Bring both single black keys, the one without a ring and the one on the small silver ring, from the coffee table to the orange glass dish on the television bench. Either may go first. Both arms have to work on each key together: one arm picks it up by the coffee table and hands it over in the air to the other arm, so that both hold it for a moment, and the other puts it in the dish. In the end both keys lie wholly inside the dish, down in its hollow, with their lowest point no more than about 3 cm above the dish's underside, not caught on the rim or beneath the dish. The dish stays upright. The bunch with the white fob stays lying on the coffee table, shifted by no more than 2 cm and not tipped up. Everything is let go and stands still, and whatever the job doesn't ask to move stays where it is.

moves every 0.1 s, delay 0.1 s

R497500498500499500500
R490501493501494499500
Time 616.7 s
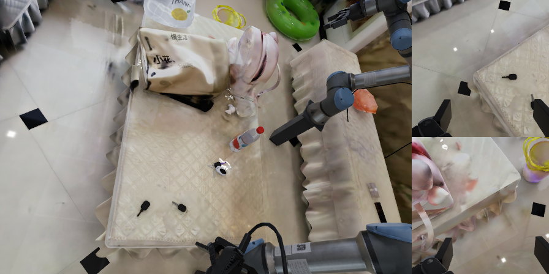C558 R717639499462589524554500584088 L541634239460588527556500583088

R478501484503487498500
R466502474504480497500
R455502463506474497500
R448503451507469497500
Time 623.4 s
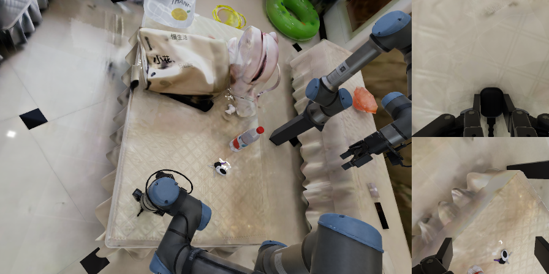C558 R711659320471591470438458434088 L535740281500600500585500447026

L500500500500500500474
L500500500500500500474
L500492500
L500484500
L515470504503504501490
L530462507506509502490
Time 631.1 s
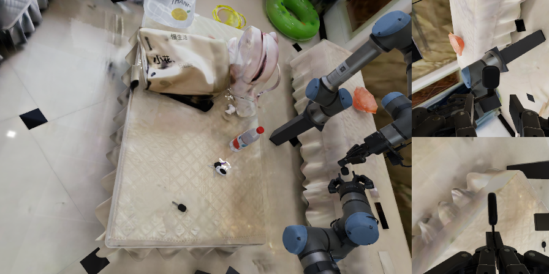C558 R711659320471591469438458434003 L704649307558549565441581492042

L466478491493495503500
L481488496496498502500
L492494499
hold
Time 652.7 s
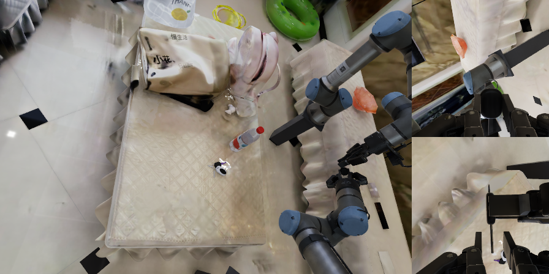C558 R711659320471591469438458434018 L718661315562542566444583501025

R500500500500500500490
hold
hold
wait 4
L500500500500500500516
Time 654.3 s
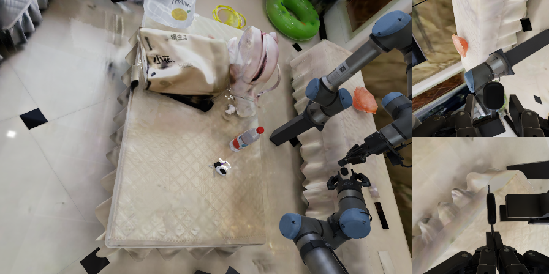C558 R711659320471591469438458434003 L714656311562542566444583501041

L483483481
L491492489
L496497495
hold
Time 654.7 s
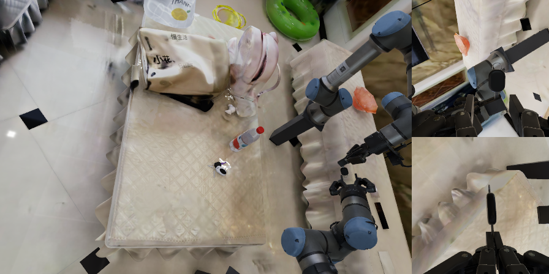C558 R711659320471591469438458434003 L709651306562541567444583501041

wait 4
R502501499
R508502494500498500498
R519504488500496500498
R530506481500494500498
R542508477500492500498
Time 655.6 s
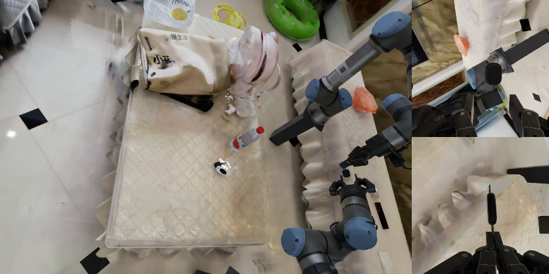C558 R717660317473591468441458431003 L710651306562542566444583501041

R552510473500490499498
R564512471500488499498
R574513470501487499498
R584515471501485499498
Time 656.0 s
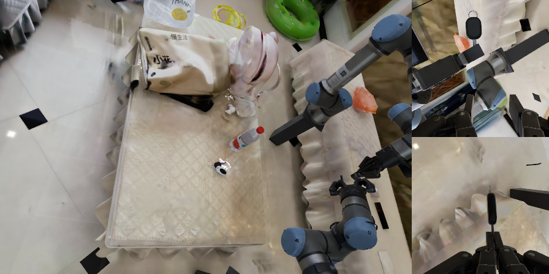C558 R738664307478591465451459423003 L710651306562542566444583501041

R593516474501483499498
R602518480500482499498
R611519487501481499498
R617520495501480500498
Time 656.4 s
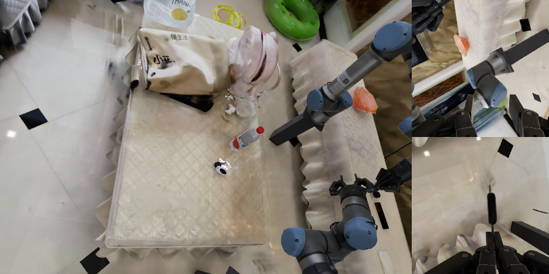C558 R774670299487592462468460414003 L710651306562542566444583501041

R623520504501479500498
R626521516501478500498
R628521528501477499498
R627522540501476500498
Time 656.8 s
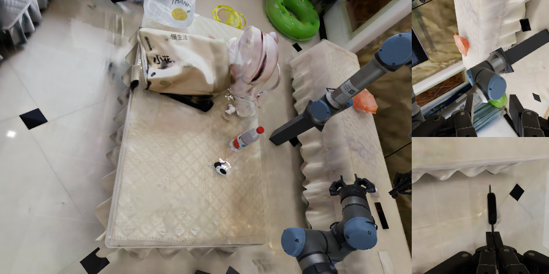C558 R819677303498592462493462408003 L710651306562542566444583501041

R624522552501476500498
R620523564501476500498
R614523576501476500498
R606523586501476500498
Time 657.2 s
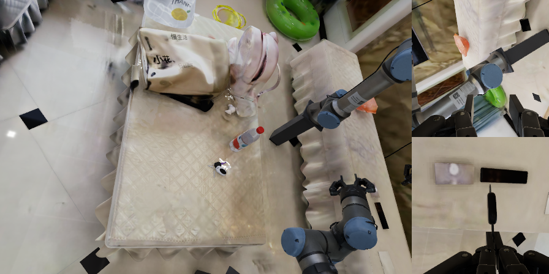C558 R863685324510593464521463410003 L710651306562542566444583501041

R598522596501475500498
R586522603501475500498
R575521609501476501498
R562521613501476501498
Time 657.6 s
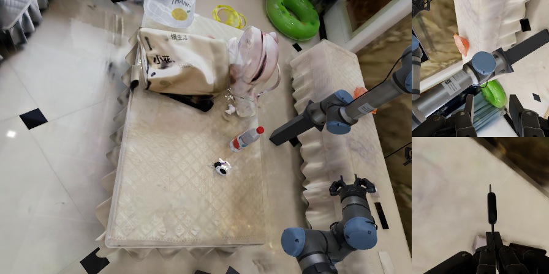C558 R896693361520593470548464420003 L710651306562542566444583501041

R551520615501477501498
R539520615500477500498
R528519613500478500498
R517518610500479500498
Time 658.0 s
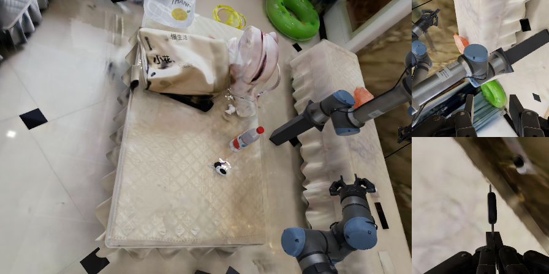C558 R912700402527593477570464438003 L710651306562542566444583501041

R508517604500480501498
R500515598500481501498
R494514591500482501498
R489513583500484500498
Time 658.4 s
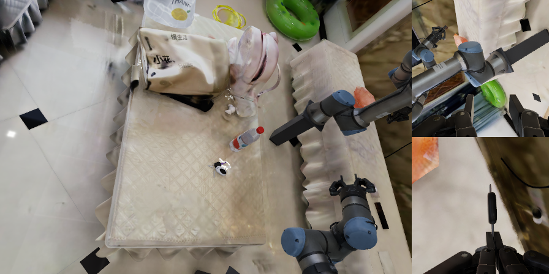C558 R913706439531594484583465457003 L710651306562542566444583501041

R485512574500486500498
R483511565500487500498
R483509556500489500498
R484508546500490500498
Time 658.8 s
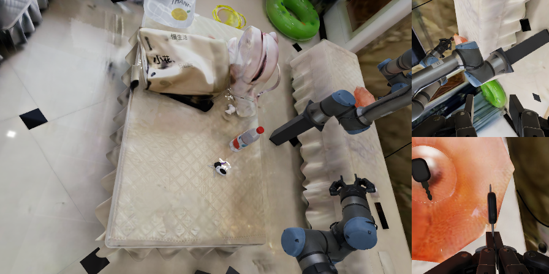C558 R908710463533594489589466471003 L710651306562542566444583501041

R486506536500492500498
R489505526500494501498
R493503516500497500498
R497502506
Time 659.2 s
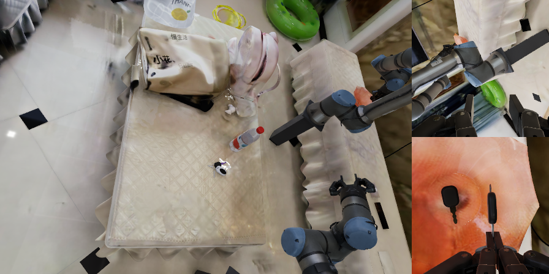C558 R904712473533594492591466478003 L710651306562542566444583501041

hold
hold
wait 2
R501504500
R501509500
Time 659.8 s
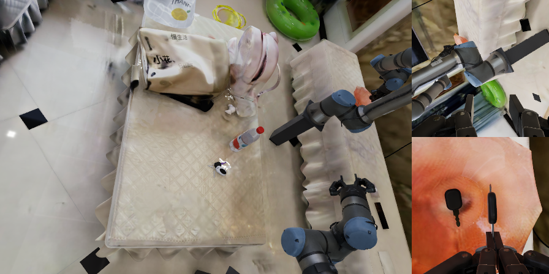C558 R904712474534594492591465479003 L710651306562542566444583501041

R501514500
R501516499
R501516499
R501516499
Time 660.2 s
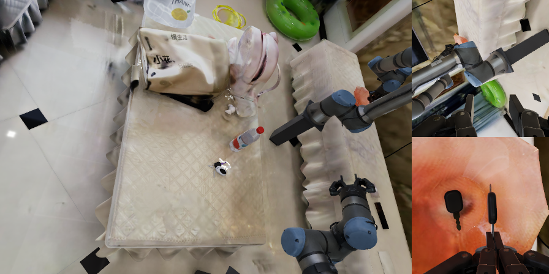C558 R904717474534594492591465479003 L710651306562542566444583501041

R501516500
R501516500
R501516500
R501516500
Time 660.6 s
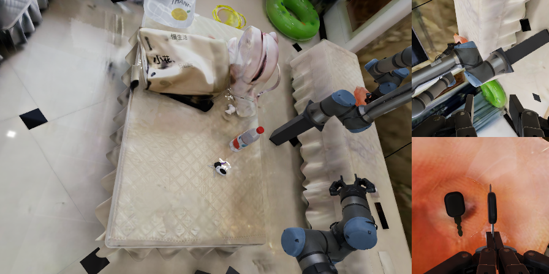C558 R905722474534594492591465479003 L710651306562542566444583501041

R500516500
R500516500
R500513499
R500509500
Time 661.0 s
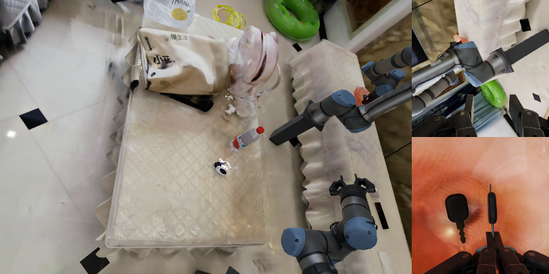C558 R905728474534594492591465479003 L710651306562542566444583501041

R500504500500500501524
R499502500500500501524
R500500500500500500524
R500500500500500500511
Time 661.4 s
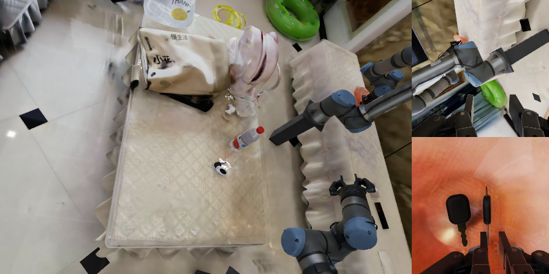C558 R905729474533594492592466479026 L710651306562542566444583501041

R498492501
R496485502
R492465503
R490452504
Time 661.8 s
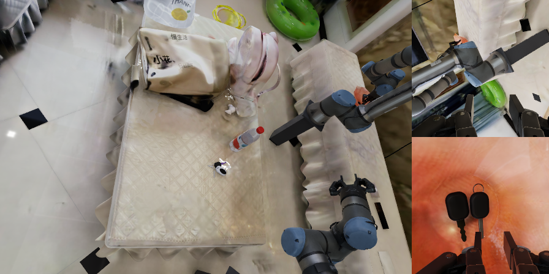C558 R903725474533594492592466479026 L710651306562542566444583501041

R491439503
R494438502
R499448501
R501459501
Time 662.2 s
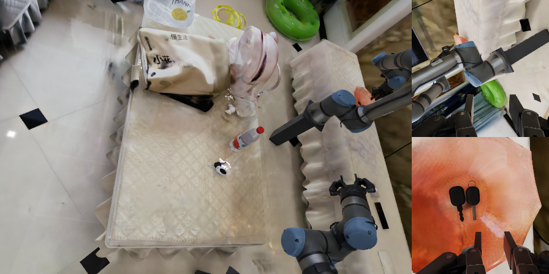C558 R901706475533594492592466479026 L710651306562542566444583501041

R502479501
R501490500
hold
hold
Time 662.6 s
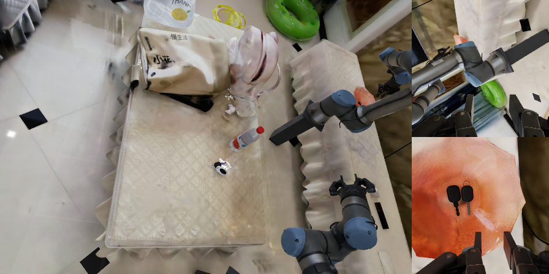C558 R901698475533594492592466479026 L710651306562542566444583501041

hold
hold
hold
hold
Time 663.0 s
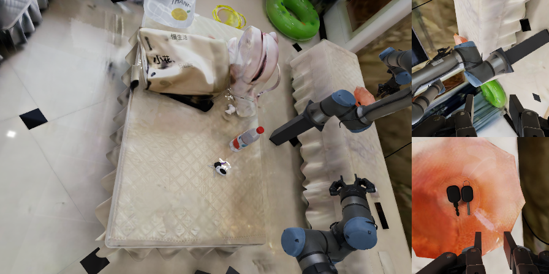C558 R901698475533594492592466479026 L710651306562542566444583501041

hold
hold
hold
hold
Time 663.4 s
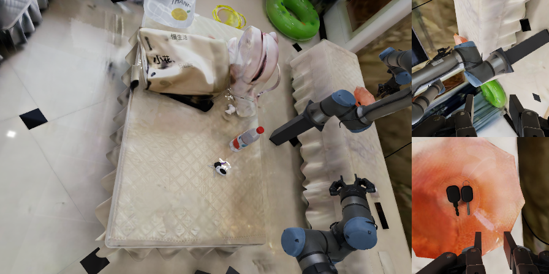C558 R901698475533594492592466479026 L710651306562542566444583501041

hold
hold
hold
hold
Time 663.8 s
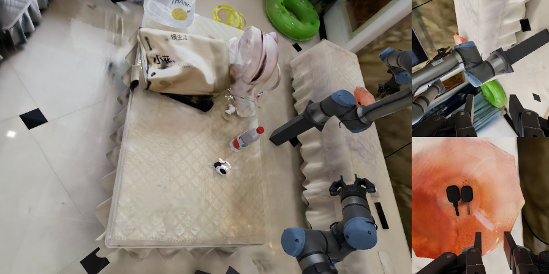C558 R901698475533594492592466479026 L710651306562542566444583501041

done
